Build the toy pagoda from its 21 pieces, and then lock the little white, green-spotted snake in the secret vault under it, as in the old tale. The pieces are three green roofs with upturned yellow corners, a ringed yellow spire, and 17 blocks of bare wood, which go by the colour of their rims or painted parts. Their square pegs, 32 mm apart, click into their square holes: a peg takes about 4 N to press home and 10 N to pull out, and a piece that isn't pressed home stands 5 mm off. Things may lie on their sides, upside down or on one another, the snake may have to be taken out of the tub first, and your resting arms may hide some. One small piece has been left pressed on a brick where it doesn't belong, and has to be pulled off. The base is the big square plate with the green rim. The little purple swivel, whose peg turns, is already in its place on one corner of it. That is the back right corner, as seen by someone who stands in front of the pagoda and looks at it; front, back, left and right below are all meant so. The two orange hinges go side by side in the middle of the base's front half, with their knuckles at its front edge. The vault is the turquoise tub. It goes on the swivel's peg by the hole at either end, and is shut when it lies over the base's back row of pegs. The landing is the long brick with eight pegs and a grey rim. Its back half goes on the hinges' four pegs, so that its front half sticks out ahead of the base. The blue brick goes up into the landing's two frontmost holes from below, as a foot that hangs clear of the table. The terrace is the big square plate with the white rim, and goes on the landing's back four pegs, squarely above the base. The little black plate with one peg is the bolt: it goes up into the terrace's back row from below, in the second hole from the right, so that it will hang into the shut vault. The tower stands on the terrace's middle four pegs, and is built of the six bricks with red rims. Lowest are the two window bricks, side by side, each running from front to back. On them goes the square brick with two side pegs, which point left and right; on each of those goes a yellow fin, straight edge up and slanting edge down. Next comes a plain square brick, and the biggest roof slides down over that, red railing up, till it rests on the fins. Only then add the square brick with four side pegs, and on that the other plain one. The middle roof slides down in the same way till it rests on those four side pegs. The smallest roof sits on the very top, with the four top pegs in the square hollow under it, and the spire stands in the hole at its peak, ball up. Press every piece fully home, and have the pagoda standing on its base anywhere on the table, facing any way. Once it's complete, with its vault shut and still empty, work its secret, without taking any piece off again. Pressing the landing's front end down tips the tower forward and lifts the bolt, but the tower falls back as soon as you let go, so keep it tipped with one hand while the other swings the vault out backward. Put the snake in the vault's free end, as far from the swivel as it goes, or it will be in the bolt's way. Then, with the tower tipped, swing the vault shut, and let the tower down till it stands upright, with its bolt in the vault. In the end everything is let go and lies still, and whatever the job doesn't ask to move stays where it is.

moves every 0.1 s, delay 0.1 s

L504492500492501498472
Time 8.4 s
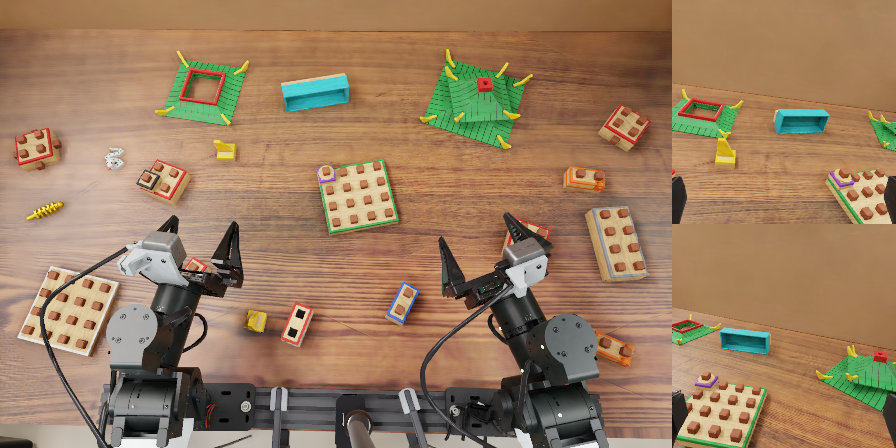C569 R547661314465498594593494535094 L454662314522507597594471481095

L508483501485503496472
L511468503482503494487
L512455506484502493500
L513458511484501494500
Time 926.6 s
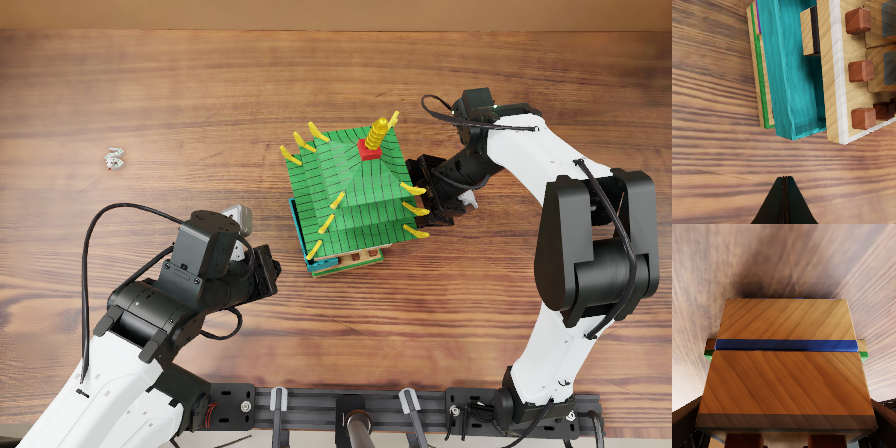C569 R524697328439578487524503403063 L478676301546580539582445516000

R504512495496500503490
R504512495496500502490
R504511495497500500490
R504510495497500499490
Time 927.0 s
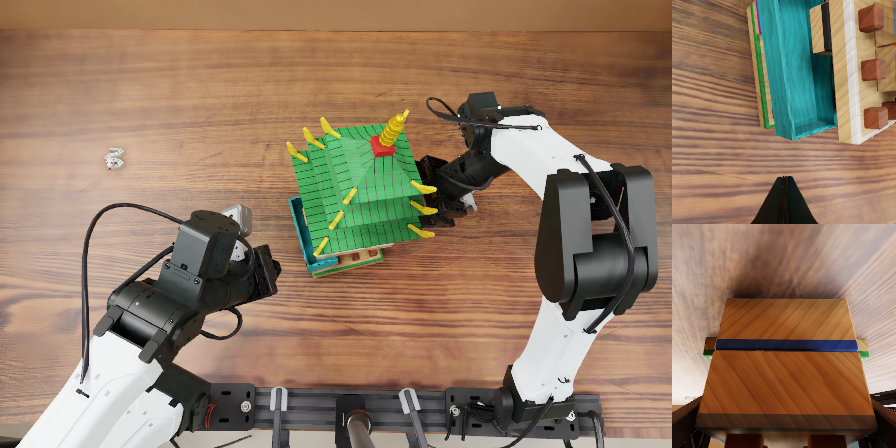C569 R524697328435575486524503403063 L478676301546580539582445516000

R504510495497500498490
R503510495497500498490
R503510496497500498490
R504510495498500498490
R504510495498500498490
R503510495497500497490
R503510495497500497490
R504510495498500497490 L507506505500499500500
R504510495498500497490 L514511509500498500500
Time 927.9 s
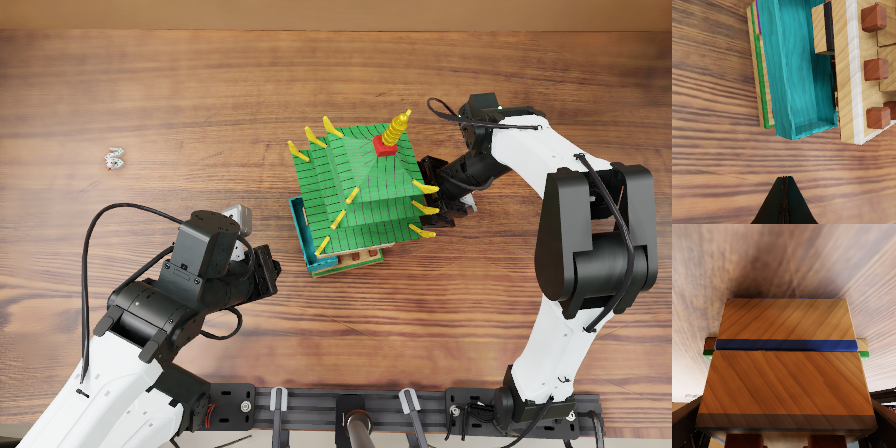C569 R524698328434574486524503403063 L479675302546579540582445515000

R503510495497500497490 L517519510499497500500
R503510495497500497490 L514525508497495501500
R503509495498500498490 L509528504496495502500
R504509495498500497490 L503530501494495503500
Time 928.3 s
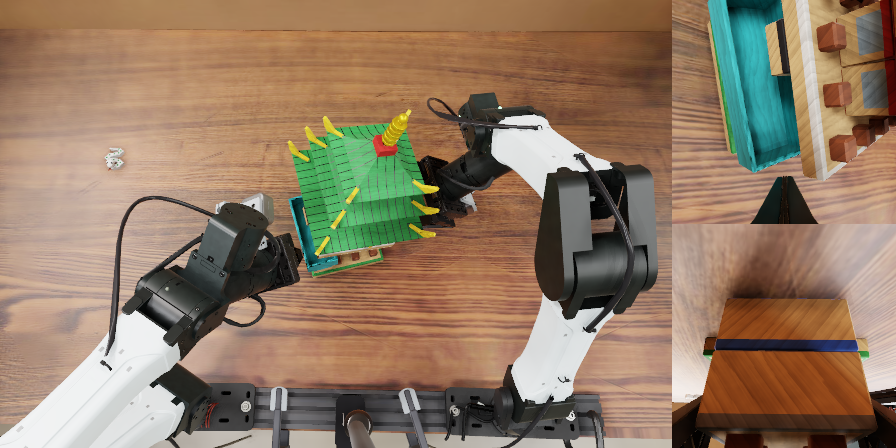C569 R524698328434574486524503403063 L487677307548577542580442513000

R504510495497500497490 L500528500495496503500
R503510495497500497490 L498527499496497503500
R504510495498500497490 L497526497496498503500
R503509496498500497490 L496523495496499503500
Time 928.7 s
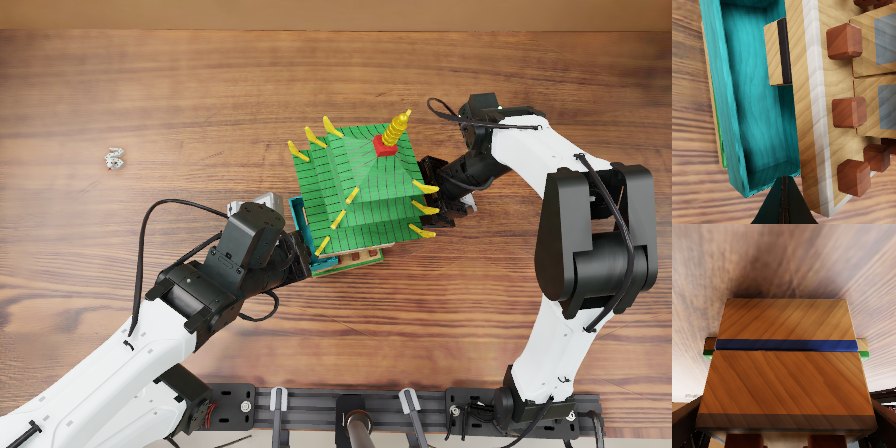C569 R524698328434574486524503403063 L489681309547577543580442516000

R504510495497500497490 L496522495496499503500
R504509495497500497490 L497522496496499503500
R503509495498500497490 L497523496496499503500
R503510496498500498490 L496522494495500503500
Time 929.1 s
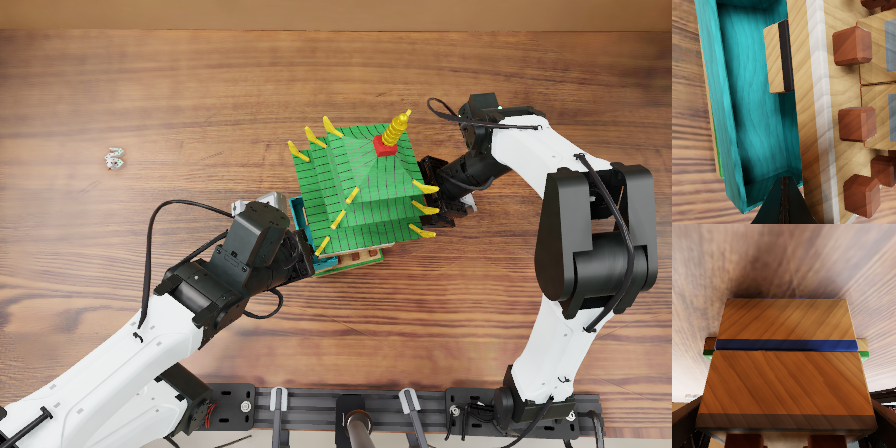C569 R524698328434574486524503403063 L491682310547577543580442516000

R504510495497500497490 L494519493496500503500
R504509495497500497490 L494517492496500503500
R503509496498500497490 L494516492496499502500
R503510496498500498490 L494516492496499502500
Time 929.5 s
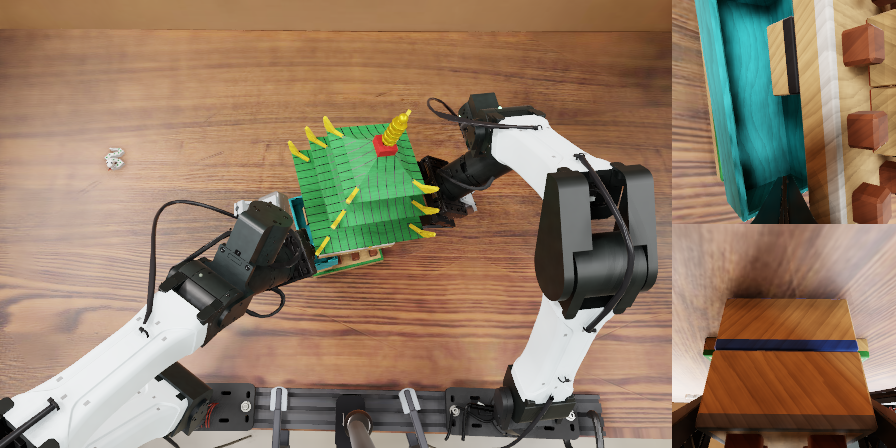C569 R524698328434574486524503403063 L491684311547578542580443517000

R503509495498500497490 L494516492496500502500
R503509495497500497490 L494516492497500503500
R504509495497500497490 L494516492497500503500
R503509496498500497490 L494516492496500503500
R503509496498500498490 L494516493496500502500
R504510495498500497490 L494516493496500502500
R504510495497500497490 L494516493497500502500
R503509495497500497490 L495516492497500502500
R503509496498500497490 L494516492496500502500
R503510496498500497490 L494515492496500503500
R504509495498500497490 L494515492496500503500
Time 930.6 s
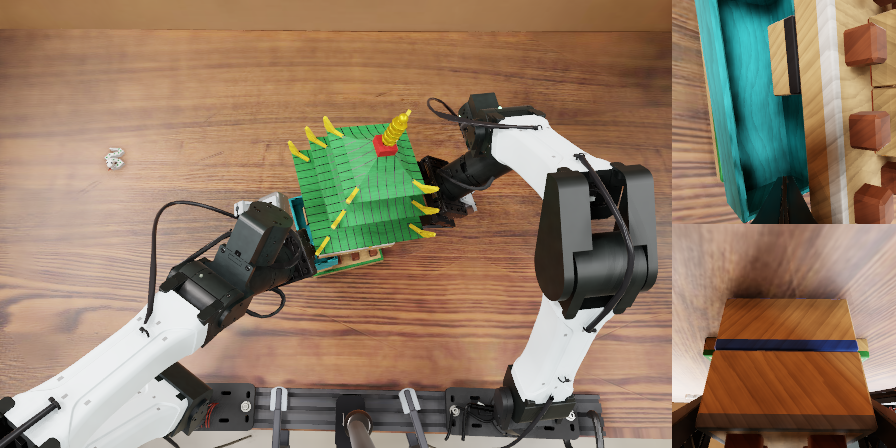C569 R524698328434574486524503403063 L491684311547577543580443516000

R504509495497500497490 L494515492496500502500
R504510495497500497490 L494515492496500502500
R504510496498500497490 L494515492496500503500
R503510496498500498490 L494515492496500503500
R504510495497500497490 L494515492496500502500
R504509495497500497490 L494515492496500502500
R503509496498500497490 L494515492496500503500
R503510496498500498490 L494515492496500503500
R504510495497500497490 L494515492496500502500
R504509495497500497490 L494515492496500502500
R503509496498500497490 L494515492496500502500
R503509496498500498490 L494515492496500503500
R503509495498500497490 L494515492496500503500
R504510495497500497490 L495513494497500502500
R504510495497500497490 L495512494497500502500
R504510495498500497490 L495512494497500502500
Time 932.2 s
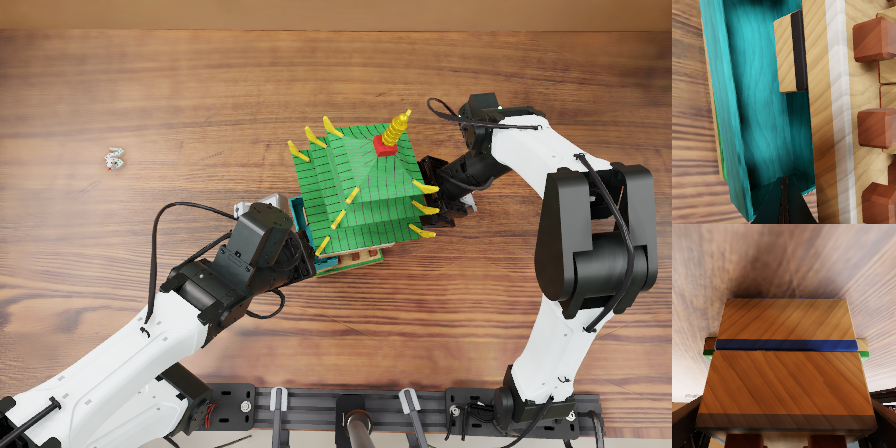C569 R524698328434574486524503403063 L491685310546578542581443517000

R503509495498500498490 L495511494497500502500
R504509495497500497490 L495511494497500502500
R504509495497500497490 L496511494497500502500
R503510496498500497490 L496511494497500502500
R503510496498500498490 L495511494497500502500
R504509495497500497490 L495511494497500502500
R504510495497500497490 L495511494497500502500
R503509496498500497490 L495511494497500502500
R503510496498500497490 L495511494497500502500
R504509495498500497490 L497509495
R504509495498500497490 L498506497
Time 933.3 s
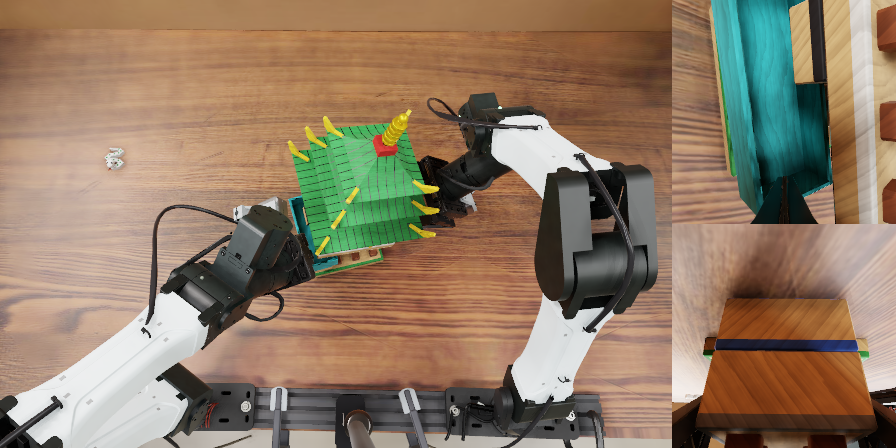C569 R524698328434574486524503403063 L490686309545579541581444518000

R504509495498500497490 L499503499
R503510495497500497490 L499502499
R504509495498500497490 L500502499
R503509495498500497490 L500502500500500500500
R504509495498500497490 L500502501501500500500
R504509495497500497490 L501504502
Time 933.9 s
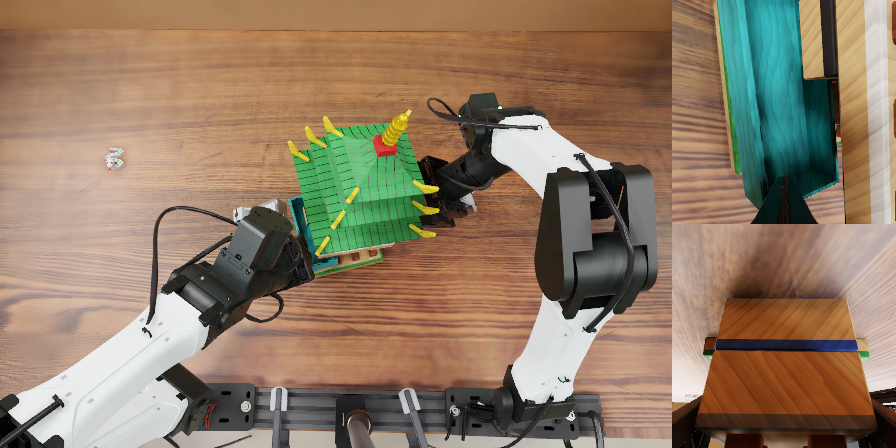C569 R524698328434574486524503403063 L490687309545580540581445518000

R503510495497500497490 L503505504
R503509496498500497490 L501506503
R503509495498500497490 L498507501
R503509495498500497490 L497506500
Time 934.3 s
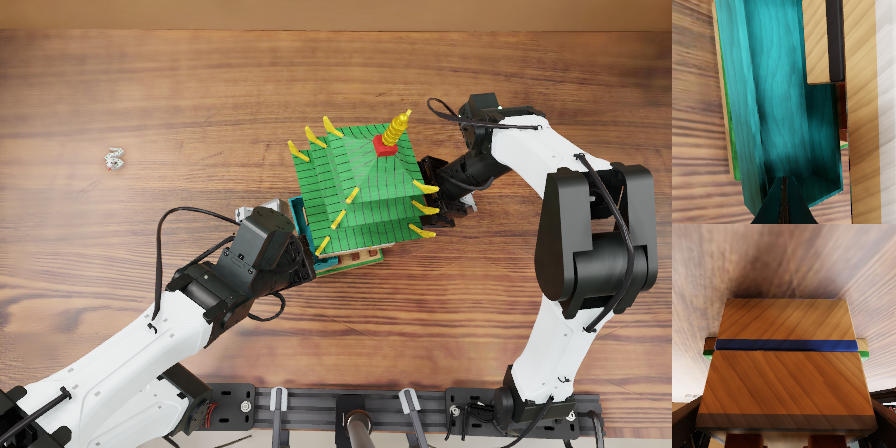C569 R524698328434574486524503403063 L490689310545579541581445518000

R504510495497500497490 L498505500
R504509495497500497490 L497505500
R503509495498500497490 L496505500500501500500
R503510496498500498490 L491504500500504500500
